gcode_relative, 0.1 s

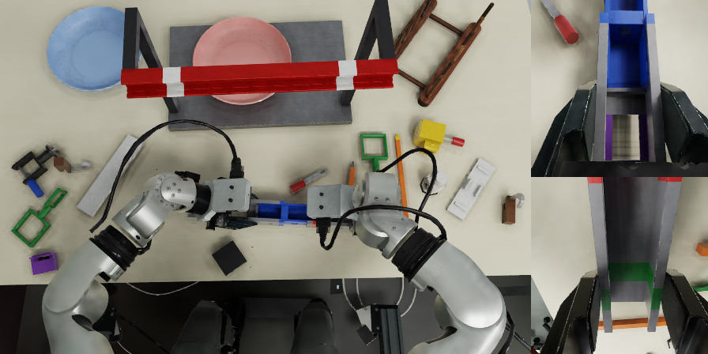R 298 -173 45, -1 2 -100, 100 -4 -1, 38. L 305 6 44, -3 -77 -63, -100 4 0, 38. Camera 136 -21 830, 28 1 -96, 2 -100 0

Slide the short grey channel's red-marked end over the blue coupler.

T1 G91 G1 X0.2 Y3.2 Z-0.4 A0.0 B0.0 C0.0 S0.0
T2 G91 G1 X0.0 Y0.0 Z0.0 A0.0 B0.0 C0.0 S0.0
